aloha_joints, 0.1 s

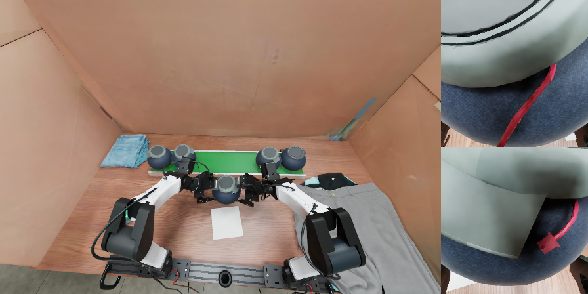R joints 15 92 52 -23 -41 -63, 307 -49 115, 17 72 -67, 98 -8 16, 94. L joints -10 92 54 -29 42 71, 308 76 113, 16 -71 -69, -98 -6 -17, 94. Camera -46 13 850, 64 5 -76, 6 -100 -1
[-0.172, 1.600, 0.939, -0.514, 0.727, 1.237, 1.00, 0.269, 1.606, 0.916, -0.400, -0.724, -1.101, 1.00]

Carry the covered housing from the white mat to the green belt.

[-0.176, 1.732, 1.172, -0.592, 0.865, 1.284, 1.00, 0.282, 1.722, 1.128, -0.445, -0.827, -1.118, 1.00]
